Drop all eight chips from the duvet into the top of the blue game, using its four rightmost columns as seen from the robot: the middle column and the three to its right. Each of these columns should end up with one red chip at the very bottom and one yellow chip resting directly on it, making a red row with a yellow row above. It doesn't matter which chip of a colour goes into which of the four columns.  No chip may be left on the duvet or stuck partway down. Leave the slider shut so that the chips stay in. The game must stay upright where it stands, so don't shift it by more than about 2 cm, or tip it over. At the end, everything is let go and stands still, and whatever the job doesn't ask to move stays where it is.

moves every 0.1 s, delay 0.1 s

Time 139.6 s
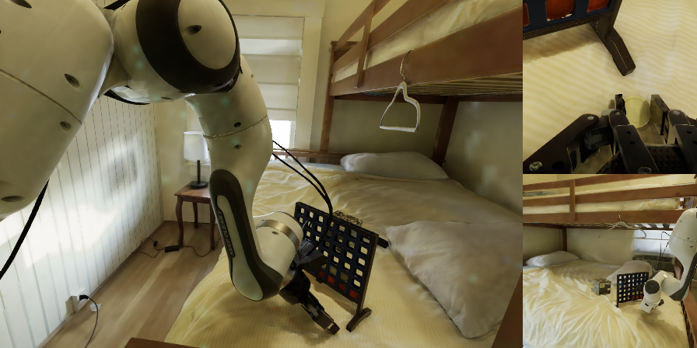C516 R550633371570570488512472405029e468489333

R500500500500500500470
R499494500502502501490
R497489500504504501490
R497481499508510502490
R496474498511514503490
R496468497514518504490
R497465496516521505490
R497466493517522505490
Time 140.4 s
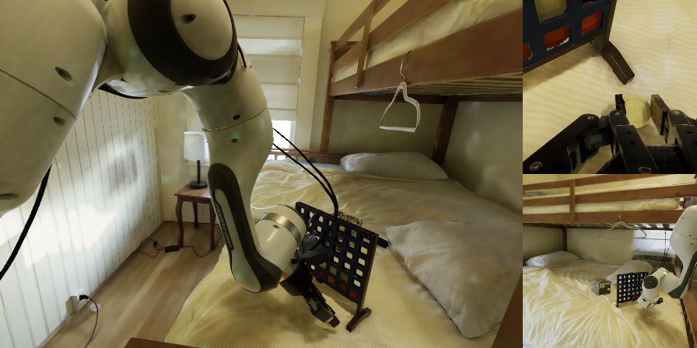C516 R551628374568572488500483401029e467486331

R496467490517523506490
R495469489517523506490
R495470490518523507490
R495470491518523507490
R494470492518523507490
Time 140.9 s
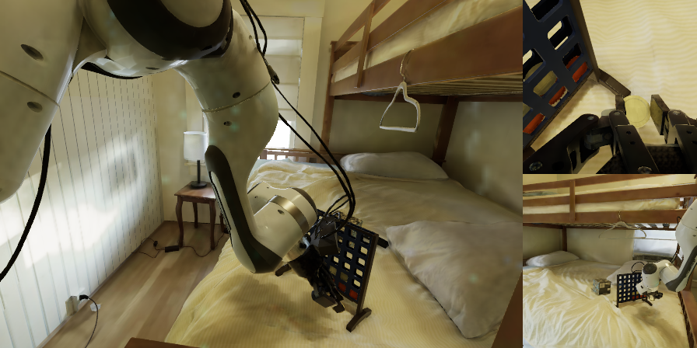C516 R554618374562578487474505403029e466481325

R494471492517523506490
R494471493517523506490
R493472494517522506490
R493472494518522507490
R493473493518522507490
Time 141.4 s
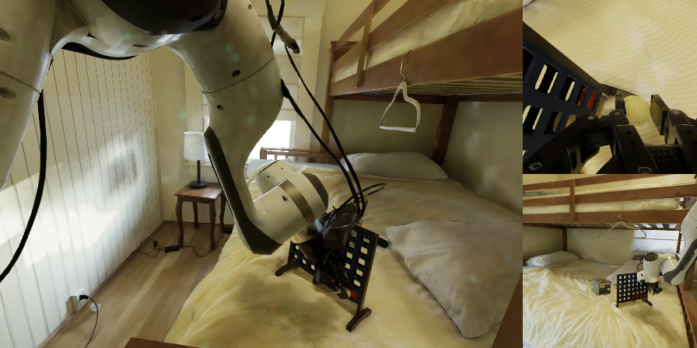C516 R556609375555583490449524417029e465476319

R493472493518522507490
R493473493518522506490
R492473493517522506490
R491473493517522507490
R490473494517522507490
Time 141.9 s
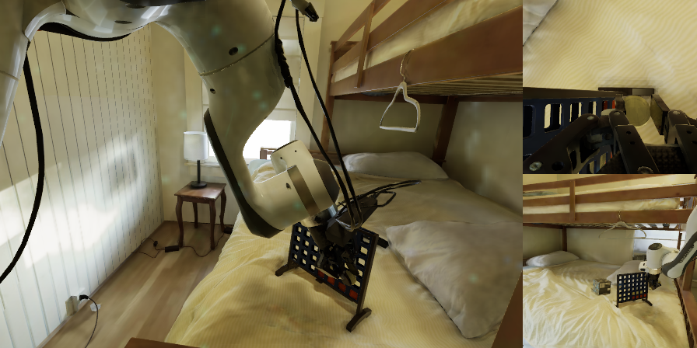C516 R559600376549587495428538441029e464473314

R490473494518522507490
R490473494518522506490
R490474494518522506490
R489474494517522507490
R489474495517522507490
